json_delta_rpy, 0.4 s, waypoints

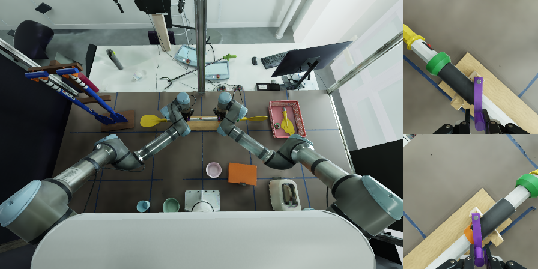R 663 -149 136, 0 1 -100, -67 -74 -1, 18. L 663 106 135, -1 0 -100, 67 -74 0, 23. Camera 152 -4 1276, 32 0 -95, -2 -100 -1

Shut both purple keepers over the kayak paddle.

{"right": {"position": {"x": -14.3, "y": -33.4, "z": -0.2}, "rotation": {"roll": -0.4, "pitch": 0.3, "yaw": 17.7}}, "left": {"position": {"x": -15.7, "y": 34.3, "z": 0.0}, "rotation": {"roll": 0.0, "pitch": 0.0, "yaw": -18.1}, "grip": 0.25}}
